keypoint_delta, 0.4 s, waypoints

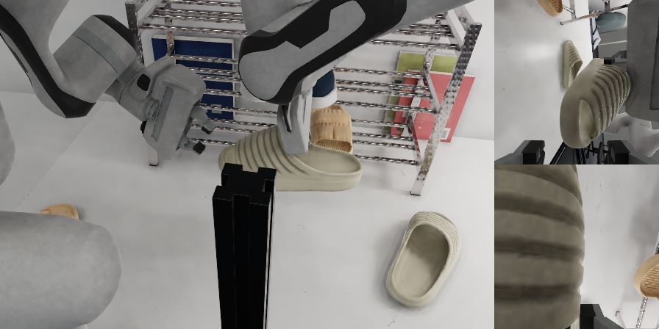R 105 461 631, 29 96 -4, 15 -1 99, 7. L -80 464 637, 80 40 -45, 35 -92 -19, 48. Camera 704, 0 64 77, 100 0 0

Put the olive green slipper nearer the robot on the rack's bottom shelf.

R500489497512498513509497500 L500500501499503500502495498
